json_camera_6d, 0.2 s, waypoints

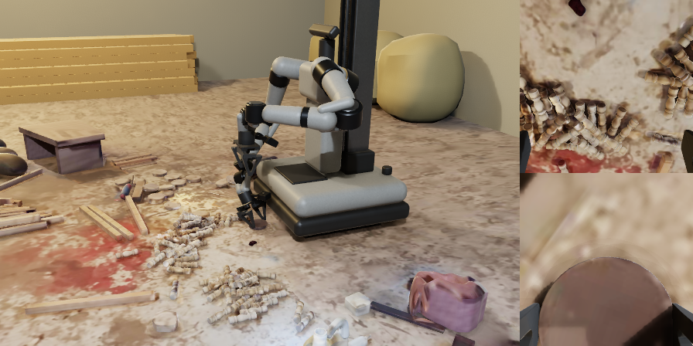R -6 197 1999, 43 90 5, -56 31 -77, 74. L -47 -16 1696, -2 95 31, 34 30 -89, 90. Camera 890, 0 -94 -34
{"right": {"position": [-0.006, 0.197, 1.999], "rotation": [0.707, -0.298, -0.642, -0.565, 0.309, -0.765], "gripper": 0.074}, "left": {"position": [-0.047, -0.016, 1.696], "rotation": [0.941, -0.085, 0.328, 0.338, 0.303, -0.891], "gripper": 0.090}}

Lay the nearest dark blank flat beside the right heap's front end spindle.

{"right": {"position": [-0.006, 0.202, 1.996], "rotation": [0.707, -0.306, -0.637, -0.568, 0.291, -0.770], "gripper": 0.056}, "left": {"position": [-0.047, -0.016, 1.696], "rotation": [0.941, -0.085, 0.328, 0.338, 0.303, -0.891], "gripper": 0.089}}
